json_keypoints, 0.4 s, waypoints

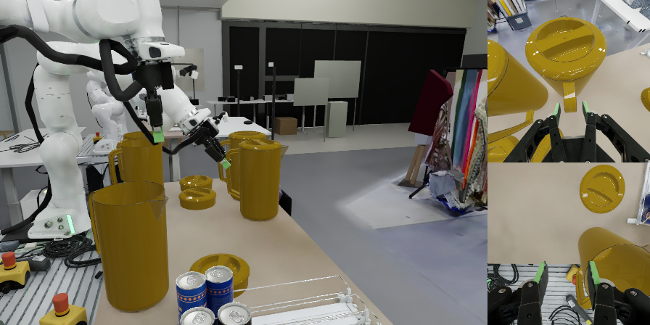R 354 -149 355, 9 0 -100, 1 -100 0, 43. L 582 139 191, 61 -17 -77, -27 -96 0, 51. Camera 352 -964 503, 24 93 -26, 97 -25 0
{"right": {"points": [342.7, -149.3, 474.4, 353.6, -117.1, 355.0, 354.0, -180.6, 354.8]}, "left": {"points": [508.1, 158.9, 284.0, 572.3, 104.5, 191.3, 591.3, 173.3, 191.5]}}

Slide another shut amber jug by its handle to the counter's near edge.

{"right": {"points": [342.7, -149.4, 474.5, 353.6, -116.8, 355.1, 353.9, -181.0, 354.9]}, "left": {"points": [511.9, 158.0, 279.2, 582.5, 124.3, 187.1, 590.0, 151.4, 187.2]}}
